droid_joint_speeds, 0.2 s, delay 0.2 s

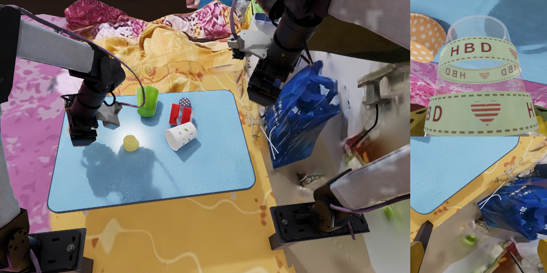R joints 24 83 76 -71 7 -34, 272 -212 278, 24 -3 -97, 82 -54 22, 94. L joints -22 122 73 -58 -30 46, 310 272 87, -5 55 -83, -96 -26 -11, 71. Camera -101 -4 662, 52 -11 -84, -12 -99 6

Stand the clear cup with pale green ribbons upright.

[0.33, 0.40, 0.02, 0.15, 0.11, -0.34, 0.00, 0.00, 0.12, -0.06, 0.16, -0.01, 0.03, 0.26]
